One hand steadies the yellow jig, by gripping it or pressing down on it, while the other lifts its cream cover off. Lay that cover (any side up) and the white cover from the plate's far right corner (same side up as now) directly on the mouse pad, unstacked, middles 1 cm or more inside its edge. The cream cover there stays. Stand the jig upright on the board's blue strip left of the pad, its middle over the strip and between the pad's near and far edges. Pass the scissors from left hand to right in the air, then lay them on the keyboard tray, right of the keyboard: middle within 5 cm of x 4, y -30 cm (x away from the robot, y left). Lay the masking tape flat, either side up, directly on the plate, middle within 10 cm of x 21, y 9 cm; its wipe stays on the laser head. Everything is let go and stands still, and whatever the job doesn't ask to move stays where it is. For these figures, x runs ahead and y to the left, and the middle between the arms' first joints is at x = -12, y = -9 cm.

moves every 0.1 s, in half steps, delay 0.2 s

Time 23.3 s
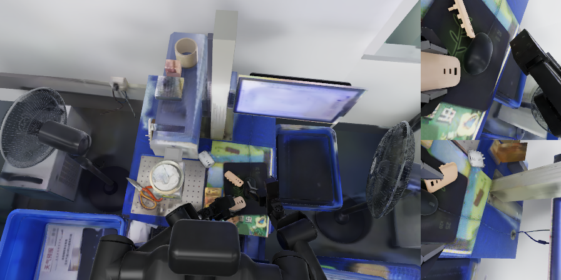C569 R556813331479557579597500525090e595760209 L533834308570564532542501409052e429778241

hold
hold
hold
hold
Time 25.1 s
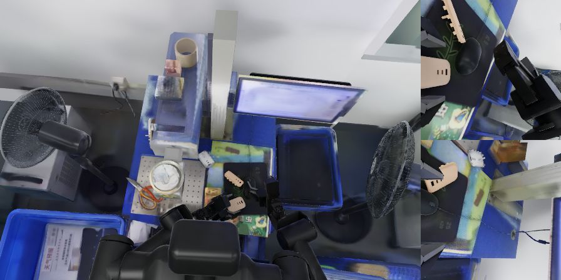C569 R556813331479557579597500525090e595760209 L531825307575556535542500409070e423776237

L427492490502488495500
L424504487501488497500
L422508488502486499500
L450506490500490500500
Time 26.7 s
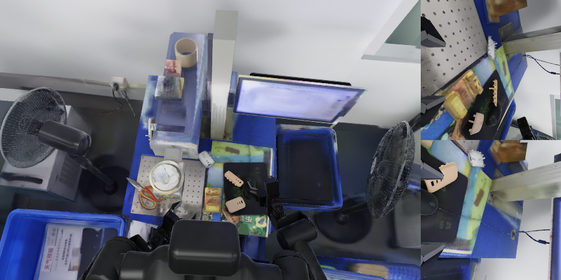C569 R556813331479557579597500525090e595760209 L480824302551549571582500442070e401756208

L440508506496460502494
R483504506499496498500 L439508508494460501493
R465510511499494498500 L441510507494462501500
R448516517497490499495 L440506515495462503500
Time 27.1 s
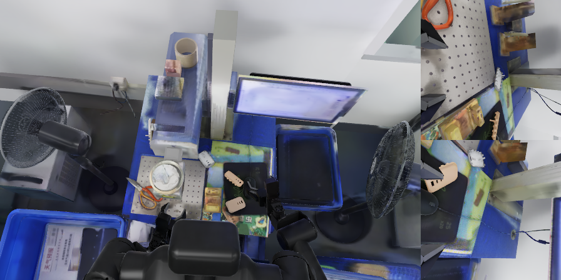C569 R555813331479558579597500526090e595761210 L468825303528552581595499467065e407754200

R440520519495488498495 L442508518494462501500
R436518524496486497493 L442506527493462499500
R434518524497486499500 L445504532493462499500
R434520524497488499494 L445500541493462499494
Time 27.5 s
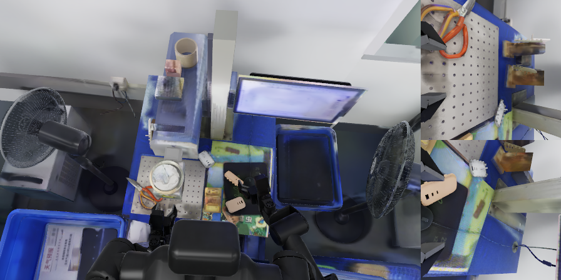C569 R545816334474560576595500532085e593764216 L456828306505557582600499494062e415755196

R436520524496488497500 L445502541492462497494e514532531
R435520526496488497495 L445500546493462499494e503536541
R436520528497488499500 L449502546494466501500
R438522529497490499500 L448502544493464499500
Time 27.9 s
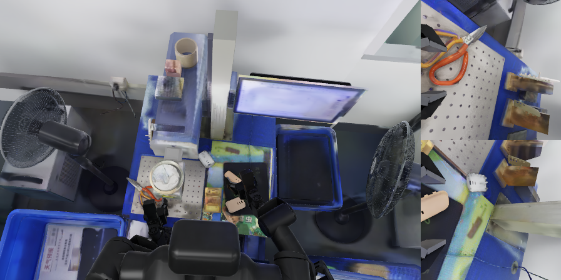C569 R532821338469562572592499540079e588769225 L445829313483562576597499523057e422760199

R441524530497490499500 L445504541492462497500e518538549
R441524534497490499500 L459500534496460497500e514534549
R447524533497492499500 L472500525501466502500
R466514522 L493502513500480500500
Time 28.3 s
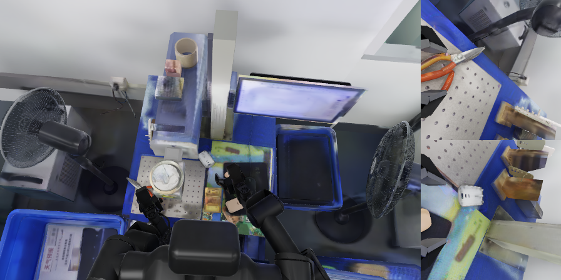C569 R520825344464564568589500547076e582773235 L434830320464567565587500549055e427767207

R473512518499496498495 L495502507499482498500
R472514521499496498495 L490502507500478500500e490514530
R470512520 L490502507500480500500e478512536
R477510516499496498500 L496500509501488502500
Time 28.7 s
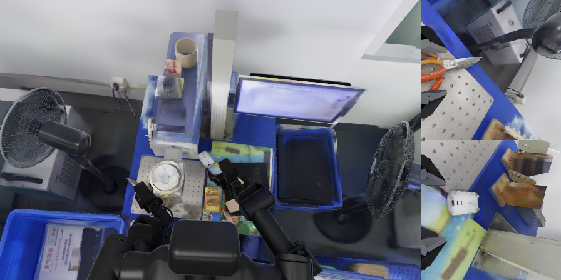C569 R512829348462565566587500549074e577774242 L432830322453567557577500564055e432771212

R487506509 L498500505500492500500
R491504509 L499502503500492500500e478504522
R490508507 L496502502500492500500e469504527
R488508506 L496502506500494500500
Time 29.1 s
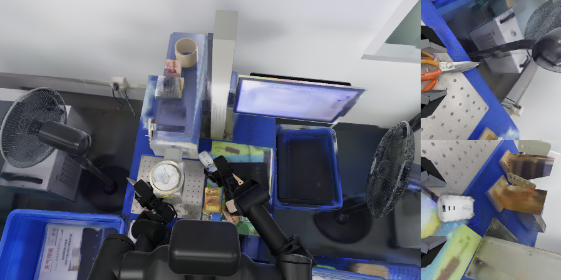C569 R508830351461565565586500551072e573775246 L430830323447567552570500571055e430773216

R490506507500498500500 L496502504500492500500
R490506507e505494520 L496500504500490500500
R490506507499498498500e506494521 L495500503500490500500e487504522
R495504507 L495500503500494500500e478502522
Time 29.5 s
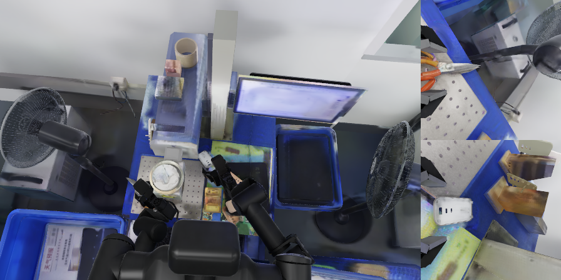C569 R506831352461565565586500551072e572775247 L430830324445567549566500575055e428774220

R498502505 L497500504
hold
hold
hold
